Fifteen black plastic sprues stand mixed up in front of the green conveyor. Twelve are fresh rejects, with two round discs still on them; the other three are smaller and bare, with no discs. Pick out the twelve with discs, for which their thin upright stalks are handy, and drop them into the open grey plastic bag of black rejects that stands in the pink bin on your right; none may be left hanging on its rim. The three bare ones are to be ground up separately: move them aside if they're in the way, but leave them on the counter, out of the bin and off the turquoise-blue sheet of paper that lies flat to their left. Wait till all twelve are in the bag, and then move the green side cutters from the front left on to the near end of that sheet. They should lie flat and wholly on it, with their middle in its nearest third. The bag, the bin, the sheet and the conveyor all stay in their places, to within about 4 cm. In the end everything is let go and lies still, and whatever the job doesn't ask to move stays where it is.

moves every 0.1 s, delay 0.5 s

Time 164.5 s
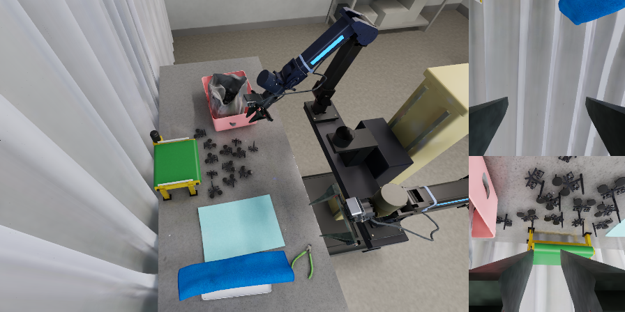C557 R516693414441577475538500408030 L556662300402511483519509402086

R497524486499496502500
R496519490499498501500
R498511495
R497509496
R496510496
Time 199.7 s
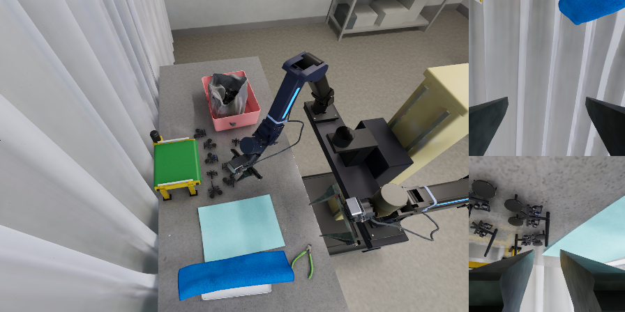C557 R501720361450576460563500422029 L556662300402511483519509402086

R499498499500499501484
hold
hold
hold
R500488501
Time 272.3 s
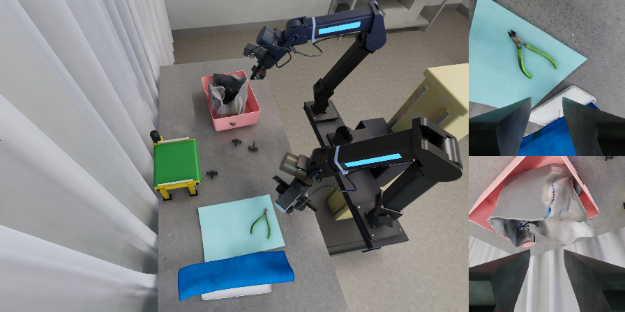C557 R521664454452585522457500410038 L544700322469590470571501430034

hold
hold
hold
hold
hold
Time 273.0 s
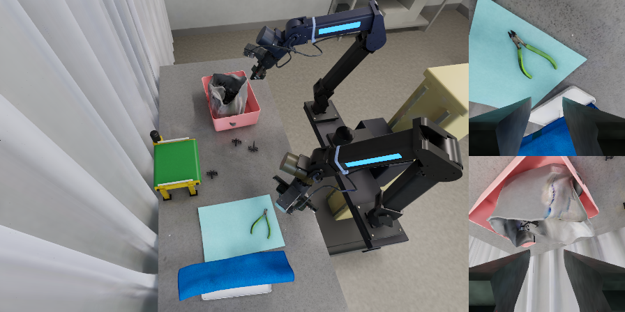C557 R521664454452585522457500410038 L544700322469590470571501430034

done
